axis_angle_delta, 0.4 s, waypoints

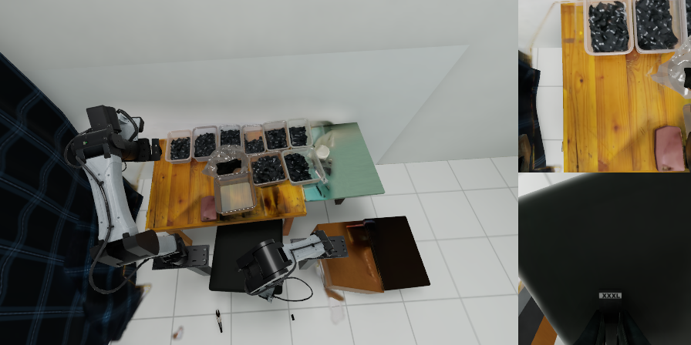R -64 -85 283, 6 -2 -100, 39 92 0, 11. L 275 316 799, 51 3 -86, 2 -100 -3, 98. Camera -178 -47 1428, 49 -1 -87, -6 -100 -2

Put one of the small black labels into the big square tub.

right position: -0.7 1.7 3.7; rotation: 0.29 0.93 -0.23 1.1; gripper: 0.6
